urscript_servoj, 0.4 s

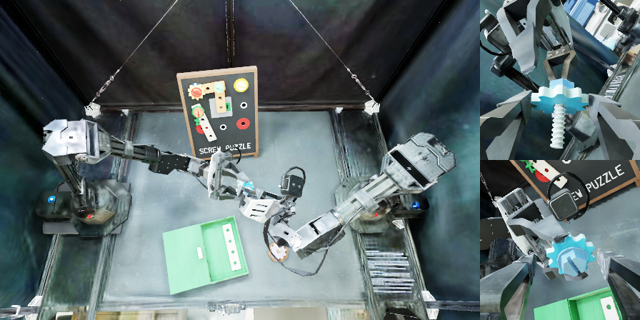R joints 31 5 10 -63 86 151, -28 -51 258, 78 42 -47, 4 -77 -63, 58. L joints 16 15 35 -136 69 31, -18 -38 236, -44 -88 18, -54 10 -83, 51. Camera -286 -20 962, 44 -1 -90, -1 -100 0
servoj([0.5353, 0.0787, 0.1716, -1.0921, 1.4952, 2.6270]) # right
rq_move(6) # right
servoj([0.2739, 0.2666, 0.6042, -2.3685, 1.2093, 0.5335]) # left
rq_move(33) # left

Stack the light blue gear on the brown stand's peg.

servoj([0.5449, 0.0800, 0.1759, -1.0860, 1.4954, 2.6298]) # right
rq_move(5) # right
servoj([0.2734, 0.2668, 0.6043, -2.3694, 1.2097, 0.5336]) # left
rq_move(208) # left
